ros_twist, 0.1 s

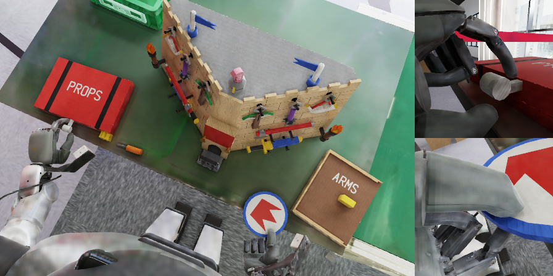R 208 -214 19, 85 53 0, 1 0 -100, 6, tips 96 107 119, 77 134 114, 44 105 59, 26 112 67, 5 111 69. L 269 461 29, 67 2 -74, -69 -36 -63, 37, tips 47 -97 137, 37 -164 131, 12 -108 69, -7 -113 76, -29 -111 74. Camera 183 -33 974, 22 9 -97, 36 -93 0

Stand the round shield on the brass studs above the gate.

right_twist: {linear: {x: 0.001, y: 0.002, z: 0.037}, angular: {x: -0.03, y: -0.01, z: 0.03}}
right_gripper: {position: 0.000}
right_thumb: {thumb_x: 0.000, thumb_y: 0.000, thumb_z: 0.000}
right_index: {index_x: 0.000, index_y: 0.000, index_z: 0.000}
right_middle: {middle_x: 0.000, middle_y: 0.000, middle_z: 0.000}
right_ring: {ring_x: 0.000, ring_y: 0.000, ring_z: 0.000}
right_little: {little_x: 0.000, little_y: 0.000, little_z: 0.000}
left_twist: {linear: {x: 0.003, y: 0.001, z: 0.007}, angular: {x: 0.00, y: 0.00, z: 0.00}}
left_gripper: {position: 0.035}
left_thumb: {thumb_x: 0.000, thumb_y: 0.000, thumb_z: 0.000}
left_index: {index_x: 0.000, index_y: 0.000, index_z: 0.000}
left_middle: {middle_x: 0.000, middle_y: 0.000, middle_z: 0.000}
left_ring: {ring_x: 0.000, ring_y: 0.000, ring_z: 0.000}
left_little: {little_x: 0.000, little_y: 0.000, little_z: 0.000}
